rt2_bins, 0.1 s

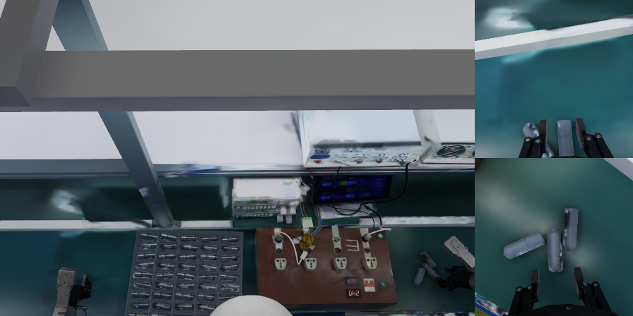R 301 -624 63, 31 19 -93, 61 -79 5, 41. L 285 508 64, 77 7 -63, -2 -99 -14, 34. Camera 47 39 1351, 46 -1 -89, 0 -100 1

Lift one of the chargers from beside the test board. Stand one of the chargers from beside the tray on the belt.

0 129 129 124 128 128 128 109 130 128 124 128 128 128 130
